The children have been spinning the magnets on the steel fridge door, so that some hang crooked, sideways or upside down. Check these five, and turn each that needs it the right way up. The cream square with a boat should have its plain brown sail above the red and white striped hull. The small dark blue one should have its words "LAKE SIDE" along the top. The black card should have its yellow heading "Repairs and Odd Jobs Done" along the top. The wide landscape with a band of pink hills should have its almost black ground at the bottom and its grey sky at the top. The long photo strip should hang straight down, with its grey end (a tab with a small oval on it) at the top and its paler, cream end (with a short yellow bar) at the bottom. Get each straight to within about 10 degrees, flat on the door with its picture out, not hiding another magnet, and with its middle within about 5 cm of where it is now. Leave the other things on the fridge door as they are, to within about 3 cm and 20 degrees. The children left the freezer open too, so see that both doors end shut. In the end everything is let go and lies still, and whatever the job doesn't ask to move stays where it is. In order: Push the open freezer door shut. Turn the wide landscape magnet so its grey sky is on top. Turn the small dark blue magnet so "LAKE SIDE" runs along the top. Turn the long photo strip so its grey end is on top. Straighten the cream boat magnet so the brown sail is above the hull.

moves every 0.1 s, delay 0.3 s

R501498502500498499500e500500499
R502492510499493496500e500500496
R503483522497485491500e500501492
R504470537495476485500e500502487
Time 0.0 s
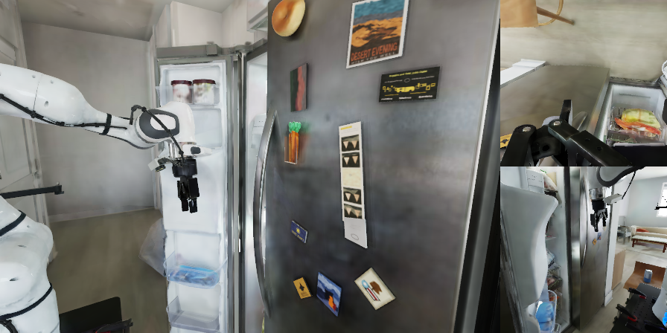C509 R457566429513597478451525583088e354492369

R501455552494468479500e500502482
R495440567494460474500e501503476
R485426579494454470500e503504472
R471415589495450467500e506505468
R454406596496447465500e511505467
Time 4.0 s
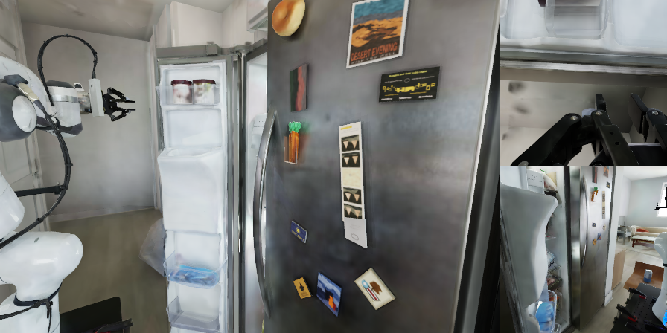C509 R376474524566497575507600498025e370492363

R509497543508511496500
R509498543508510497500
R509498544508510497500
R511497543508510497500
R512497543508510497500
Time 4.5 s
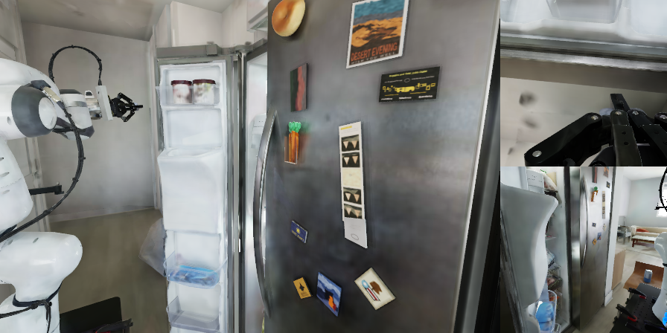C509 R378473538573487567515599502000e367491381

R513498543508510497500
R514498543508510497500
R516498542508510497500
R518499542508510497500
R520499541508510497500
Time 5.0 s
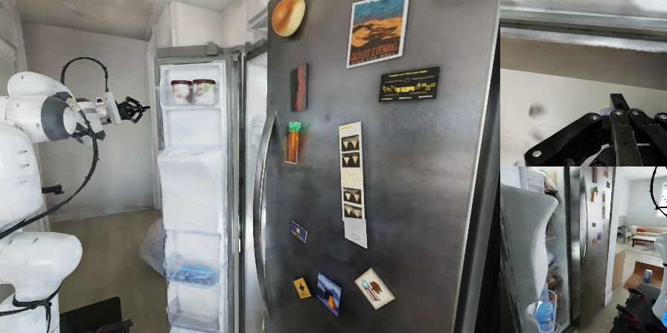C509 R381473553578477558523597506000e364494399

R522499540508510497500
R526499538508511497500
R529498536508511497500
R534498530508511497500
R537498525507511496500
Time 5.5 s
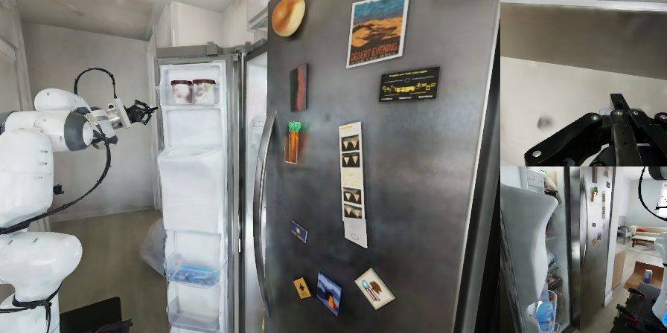C509 R386473568581467548532594510000e363503420

R539499516507511496500
R538499509506510497500
R534499504506508498500
R525499501504506500500
R521499498504505500500
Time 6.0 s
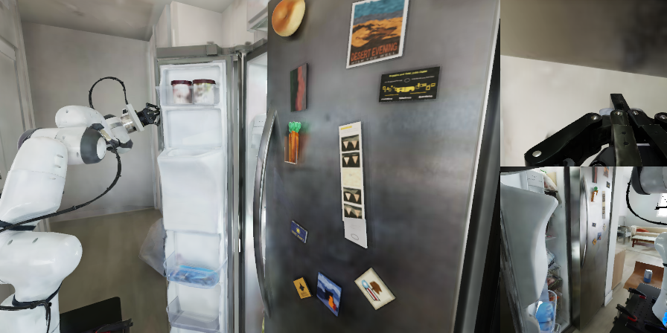C509 R397473577583458537540591513000e363513433

R519499496504505500500
R519500496504505500500
R520501496504505500500
R520502496504505500500
R520503496504504500500
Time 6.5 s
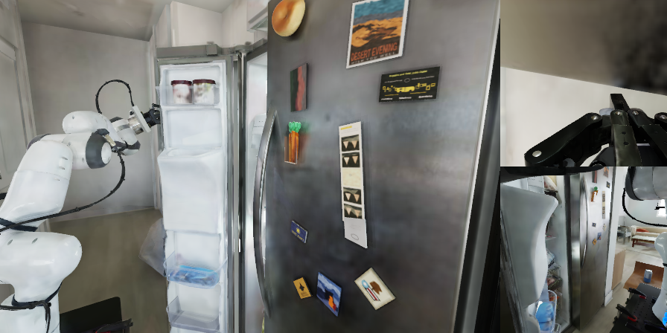C509 R403472577583455532543589513000e364517437

R519503496504504500500
R516503496504503500500
R514503496504503501500
R511503497504502502500
R510503497504502502500
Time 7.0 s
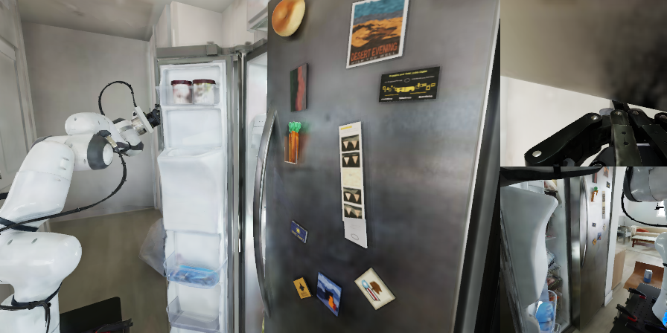C509 R406472577583453529545588512000e365518438

R510503497504502502500
R510503497504502502500
R509504498503501502500
R506503499
R503502500
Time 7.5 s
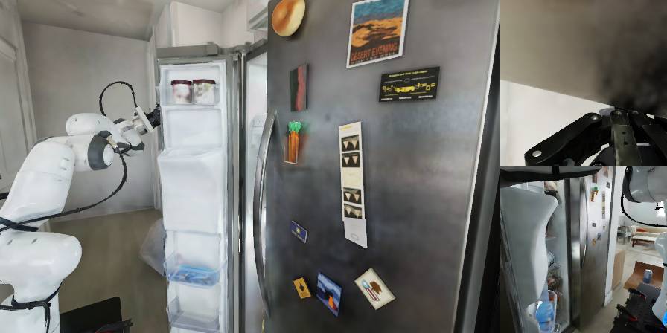C509 R408471576584452527546588513000e365518439

hold
hold
hold
hold
hold
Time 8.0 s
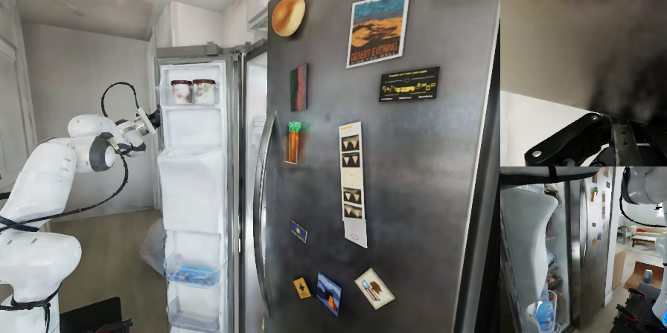C509 R409472576584453526545588514000e365519440

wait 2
R500501494
R498501489
R496501484
R494501481499500500500
R492499478499501501500
R491499476
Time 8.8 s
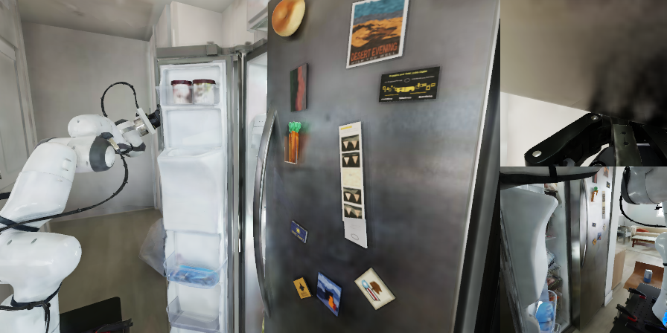C509 R409472575585453525545588514000e365519440

R490500473498501502500
R492500467498503502500
R493499458499504503500
R494499450499506504500
R495499441498507505500
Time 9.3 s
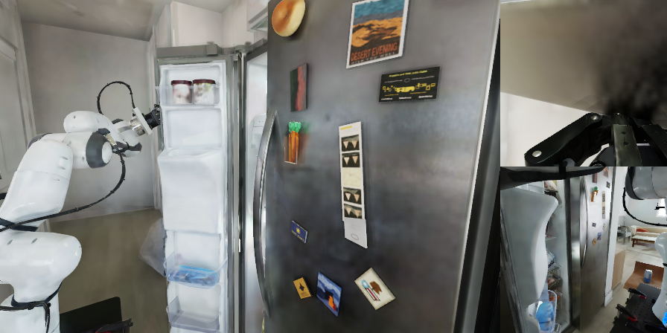C509 R406472571585454525544589514000e364514435

R494499434498508506500
R495498429497508506500
R499498439497507504500
R502498437497507504500
R503499435497508504500
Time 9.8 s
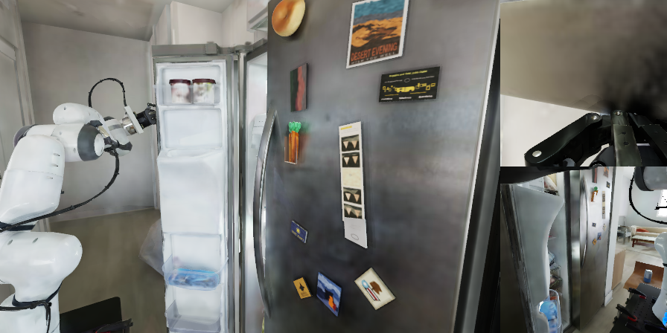C509 R402473561588458521541591512000e363508428

R504500430497509504500
R506499439497508503500
R507499437497508504500
R508499435497509505500
R508499430496510506500
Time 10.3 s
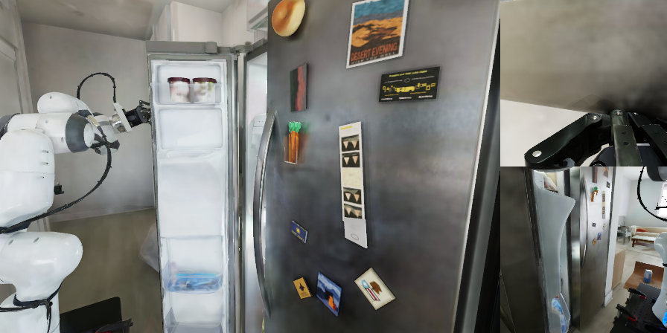C509 R399472544591463515536593509000e362501417

R508499439496509504500
R510498437496509504500
R511499434497509505500
R513499429497510505500
R513499437497509505500
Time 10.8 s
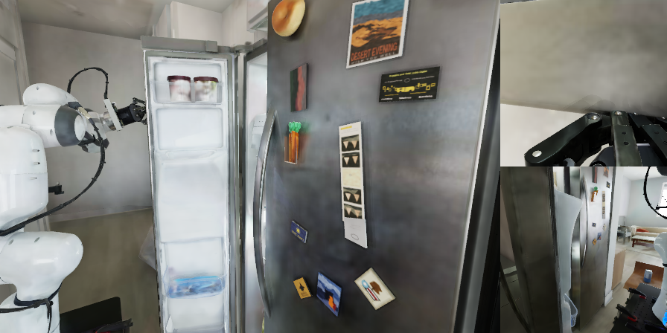C509 R398472531594467510532594506000e362497408

R515499434497508505500
R517499432497508505500
R519500428497508505500
R518499437498507504500
R521499435498507504500
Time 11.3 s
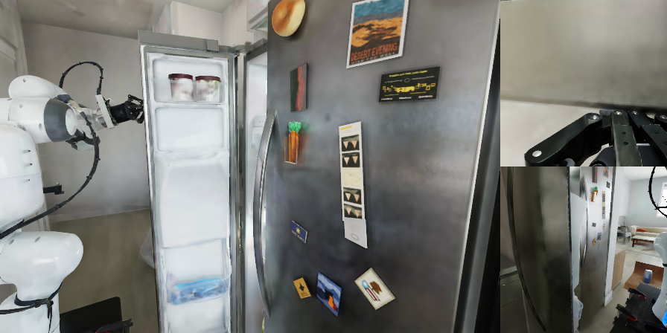C509 R399472516596473504527596504000e363493398

R524500433498506505500
R526501430497505506500
R524501438497505505500
R528502437497504505500
R532503436497504506500
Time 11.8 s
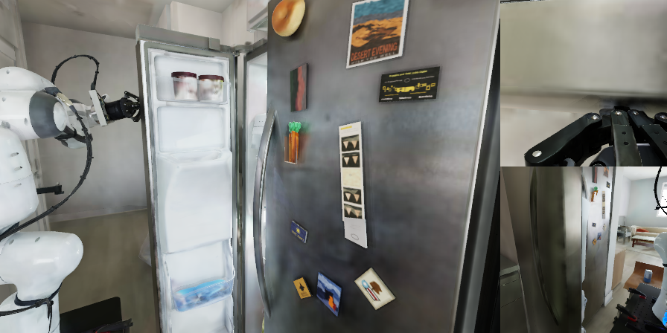C509 R403471502597477501523597503000e365491386

R536505434497504506500
R532505444497503506500
R535505444497503506500
R539506444497503506500
R542507443497502507500
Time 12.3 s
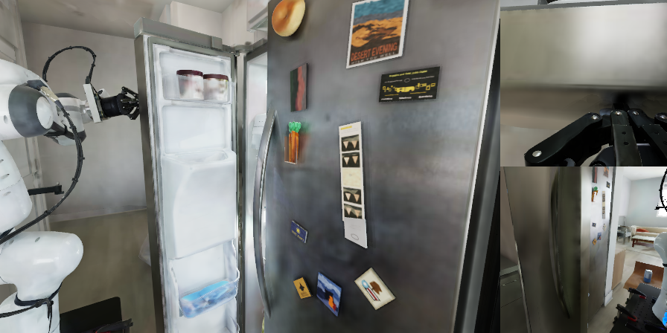C509 R408470487598482498518598502000e368491373

R538507451498502506500
R541507450498501506500
R544507450497500506500
R548508449497499507500
R542509456497500506500
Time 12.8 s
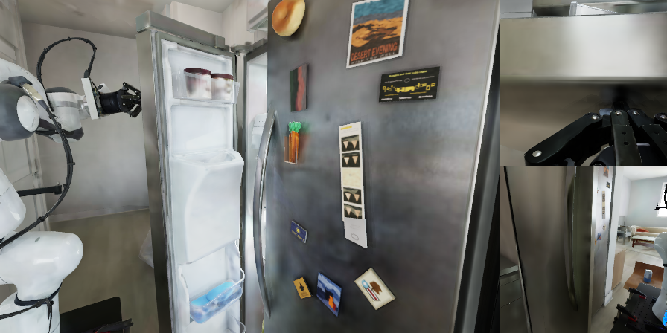C509 R416469474599486496515599503000e371492360

R546510455497499506500
R549510455497497505500
R552510455497496504500
R545510461498496503500
R549510462497496502500
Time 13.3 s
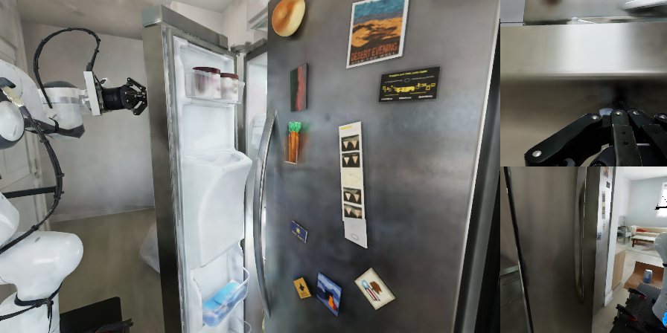C509 R424469464599489498511599502000e374496349

R551510462497496502500
R555510462497496502500
R547510468497497502500
R549510468497496502500
R552510469497496501500
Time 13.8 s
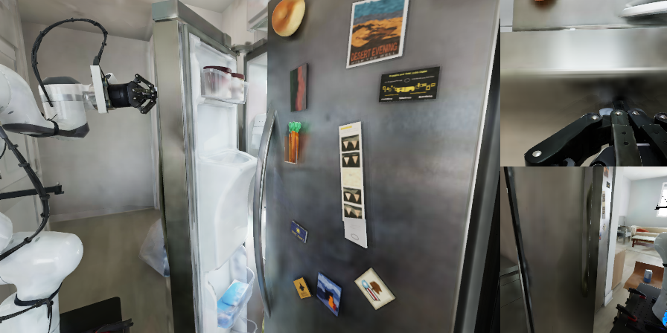C509 R437469453600492504508600503000e379503335

R555510469497495501500
R546510474497496501500
R549511475497496502500
R551511477497495502500
R555511479497494502500
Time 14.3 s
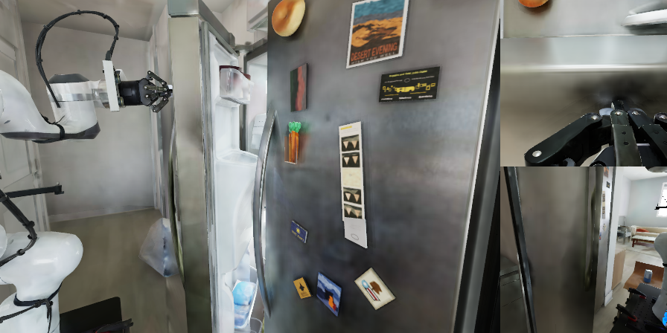C509 R450468446599493508507600503000e381509327

R546512482497495502500
R548512484497495502500
R551512486497494503500
R555511488497493503500
R547511490498494503500
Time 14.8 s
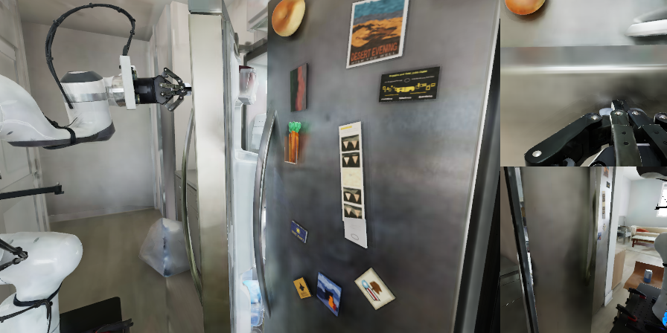C509 R464468440599494513506600503000e384516320

R550511491498494503500
R552511494498494503500
R556510497497492503500
R547510499497493503500
R550510502497493503500
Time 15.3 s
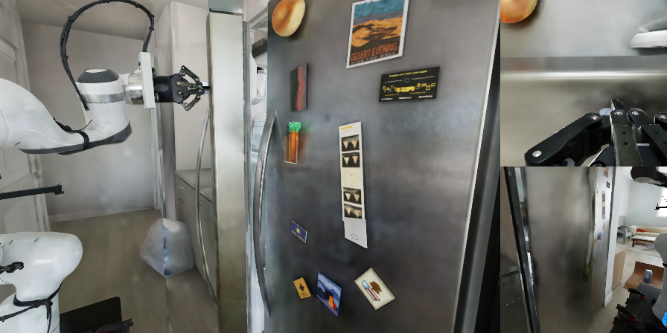C509 R478468436598495518504600503000e388520318

R551510506498492503500
R552510510498491502500
R546510510498492502500
R543510511498493502500
R538510513497494502500
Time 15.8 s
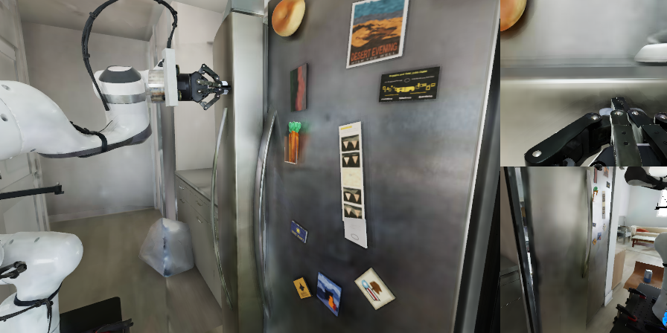C509 R493468434597497523503600503000e392521318

R530510514497494502500
R527510516497494502500
R524510516498495501500
R520510516498495501500
R518510516498495501500
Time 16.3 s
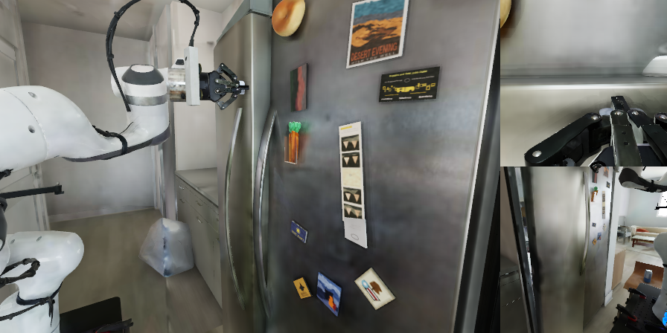C509 R505468434596498528501600502000e399523319

R517510516497495501500
R516510516497496501500
R516510516498496501500
R515511516498496501500
R515511517498496501500
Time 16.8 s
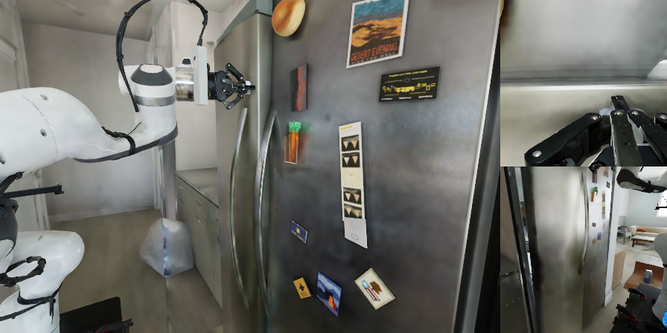C509 R508468434595499530501600502000e401523320

R515511517498496500500
R515511518498496500500
R513511517498496500500
R511511517498496501500
R509511516498496501500
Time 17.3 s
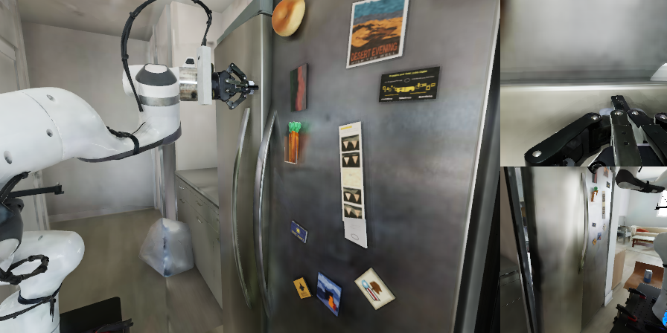C509 R511468435595498530501600502000e402522321

R508511516498496501500
R508511516498496501500
R508511516498496501500
R507511516498496501500
R505511515498497501500
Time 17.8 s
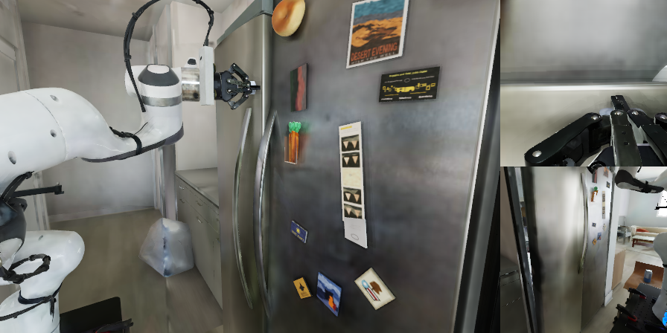C509 R512468435595498530501600502000e403522322

R504509513498497501500
R502506509
R502505508
R502505508
R491505503505498502540
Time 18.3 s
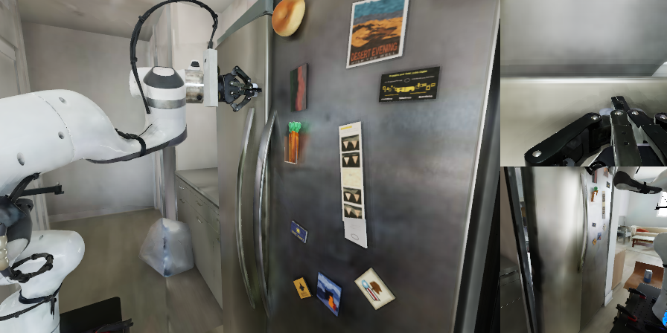C509 R513469437595499532501600501000e404522322

R481505499509497504540
R476506490517496507540
R473507480523495509540
R479508469527495511540
R486510460528495512540
